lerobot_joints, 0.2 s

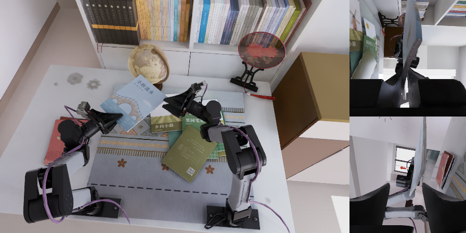R joints 20 114 55 73 -47 95, 384 17 238, 37 91 17, 15 12 -98, 60. L joints 15 75 20 57 55 -93, 316 201 221, 77 -64 1, 2 4 100, 7. Camera -100 -35 966, 50 2 -87, 7 -100 2
{"right_j1.pos": 19.6, "right_j2.pos": 113.9, "right_j3.pos": 54.9, "right_j4.pos": 73.1, "right_j5.pos": -47.2, "right_j6.pos": 95.3, "right_grip.pos": 69, "left_j1.pos": 15.4, "left_j2.pos": 75.3, "left_j3.pos": 20.0, "left_j4.pos": 56.6, "left_j5.pos": 55.2, "left_j6.pos": -93.3, "left_grip.pos": 9}

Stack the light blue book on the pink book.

{"right_j1.pos": 17.8, "right_j2.pos": 109.1, "right_j3.pos": 53.0, "right_j4.pos": 69.5, "right_j5.pos": -49.5, "right_j6.pos": 96.4, "right_grip.pos": 70, "left_j1.pos": 15.5, "left_j2.pos": 75.6, "left_j3.pos": 20.0, "left_j4.pos": 57.5, "left_j5.pos": 55.7, "left_j6.pos": -93.7, "left_grip.pos": 0}
